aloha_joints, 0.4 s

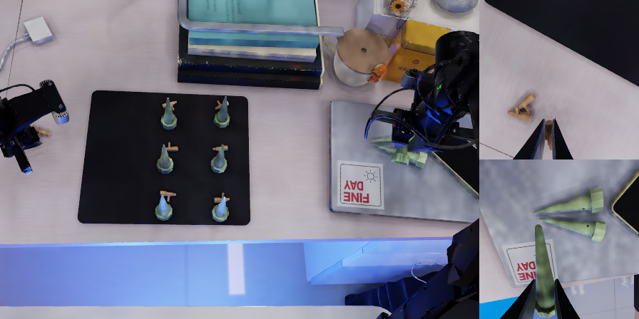R joints -12 104 92 -76 -1 -1, 337 -363 122, -1 0 -100, -19 -98 0, 17. L joints 2 104 70 -45 16 62, 358 268 39, 14 -27 -95, -88 -48 1, 7. Camera 1 4 849, 38 -11 -92, -1 -99 11
[0.040, 1.806, 1.217, -0.794, 0.272, 1.086, 0.08, -0.209, 1.815, 1.601, -1.327, -0.019, -0.009, 0.19]

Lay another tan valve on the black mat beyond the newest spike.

[0.042, 1.795, 1.223, -0.807, 0.276, 1.096, 0.00, -0.206, 1.800, 1.609, -1.323, -0.017, -0.007, 0.02]
